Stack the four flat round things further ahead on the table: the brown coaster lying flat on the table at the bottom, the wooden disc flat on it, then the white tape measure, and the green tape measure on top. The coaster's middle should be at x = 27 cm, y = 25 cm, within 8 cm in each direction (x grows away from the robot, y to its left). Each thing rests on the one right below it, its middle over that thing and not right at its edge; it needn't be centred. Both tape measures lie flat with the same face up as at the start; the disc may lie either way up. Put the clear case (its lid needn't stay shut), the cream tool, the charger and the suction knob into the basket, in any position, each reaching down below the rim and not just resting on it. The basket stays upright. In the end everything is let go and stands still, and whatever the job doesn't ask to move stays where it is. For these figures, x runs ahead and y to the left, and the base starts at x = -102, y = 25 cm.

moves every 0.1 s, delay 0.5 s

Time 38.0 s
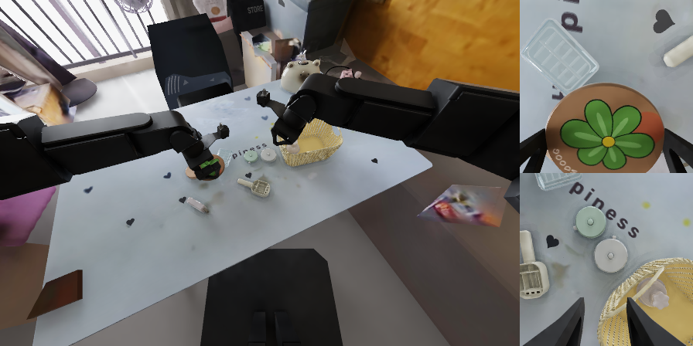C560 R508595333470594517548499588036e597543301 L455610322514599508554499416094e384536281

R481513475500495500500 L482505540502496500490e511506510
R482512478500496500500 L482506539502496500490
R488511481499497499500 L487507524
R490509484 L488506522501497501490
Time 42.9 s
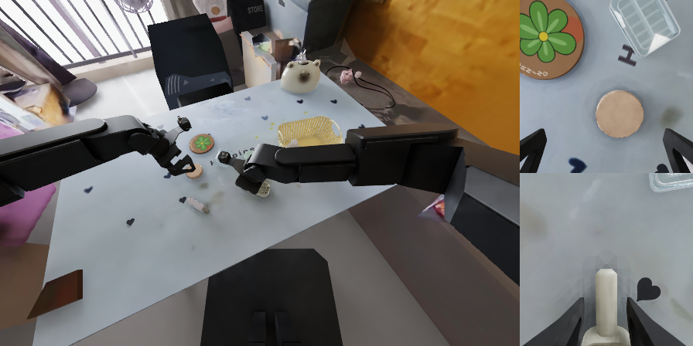C560 R483622311469594513538500592036e574560304 L434611327523595522569500428099e373534264

L499496498
L499496499
L499496499
L499497499
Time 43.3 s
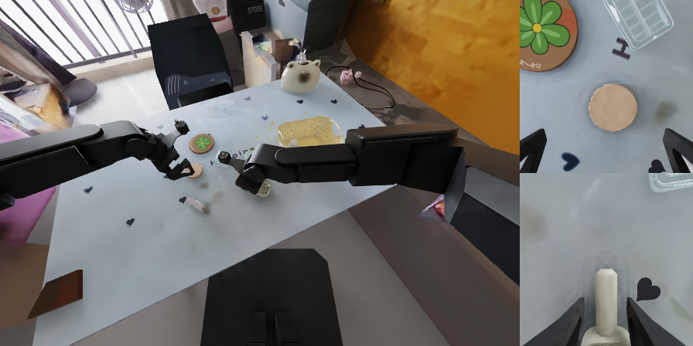C560 R483622311469594513538500592036e574560304 L434611324524594523570500428099e372534262

hold
hold
hold
hold
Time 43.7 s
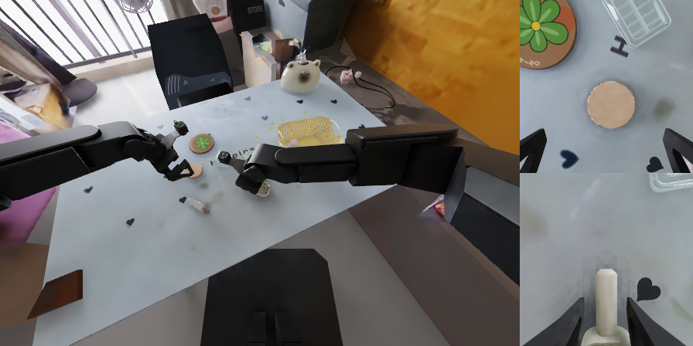C560 R483622311469594513538500592036e574560304 L434610323524594523570500428099e372533261

hold
L504508501500499500477
L507515502500499500477
L510521501500501499488
L511522502
L505522501
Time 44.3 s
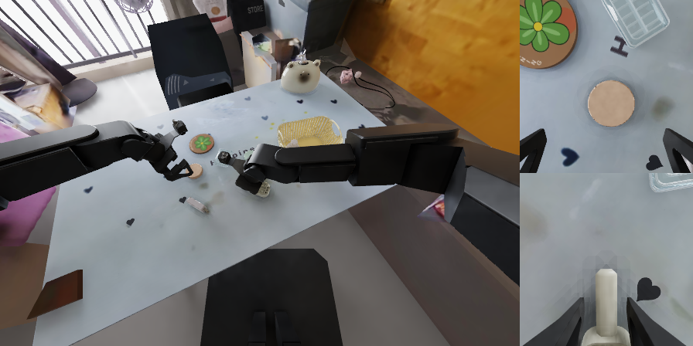C560 R483622311469594513538500592036e574560304 L433609323524594524570500428099e371533261

L503519500
L502516500
L501515500
L501515500
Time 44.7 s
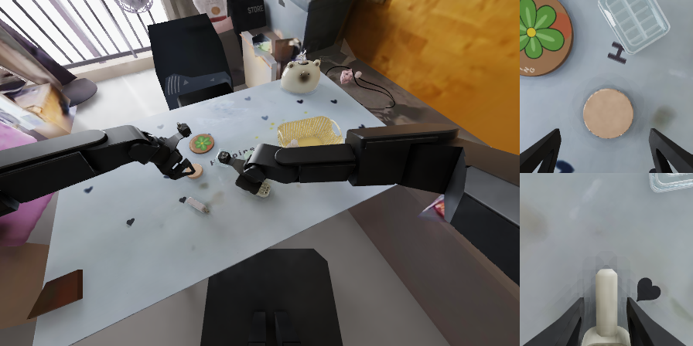C560 R483622311469594513538500592036e574560304 L436613324525593526570501428075e372535262

L502515500
L502515500
L501514499
L501511499
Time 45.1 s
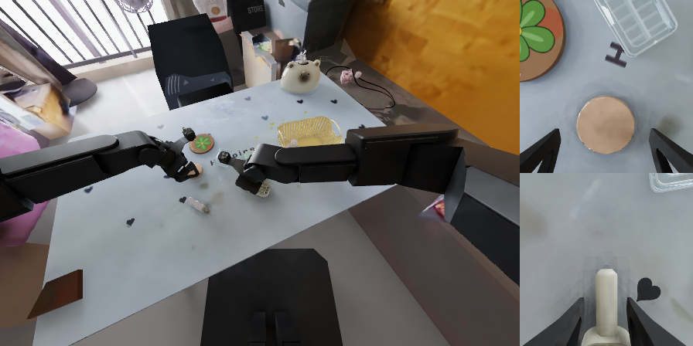C560 R483622311469594513538500592036e574560304 L437617324525593526570501429075e374538264

L500509499
L500507499
L501507499
L501507499
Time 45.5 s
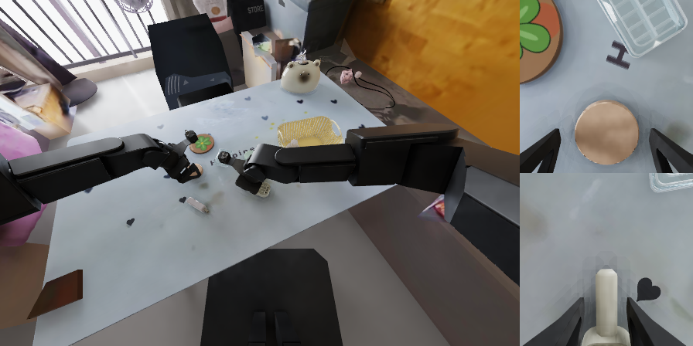C560 R483622311469594513538500592036e574560304 L437620325525593526570501429075e375540265

L501507499
L501505499
L500502500
hold
hold
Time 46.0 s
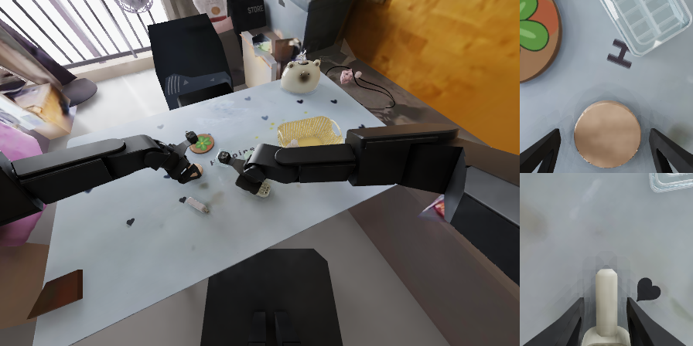C560 R483622311469594513538500592036e574560304 L437621325525593526570501429075e375540265

hold
hold
hold
R500501500500499500465 L500500500500500500460
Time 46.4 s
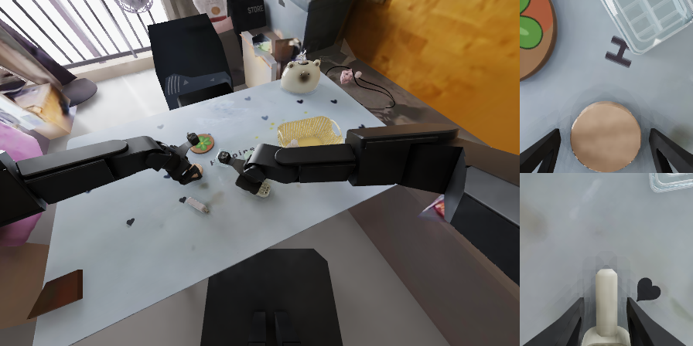C560 R483622311469594513538500592036e574560304 L437623325525594525570500429075e375541265

R500501500500499500465 L500500500500500500460
R500500501500500500480 L500500500500500500471
R500500501500500500486 L500500500500499500480
R500500501500500500486 L500500500500500500480
R500501501500500500486 L501500500500500500480
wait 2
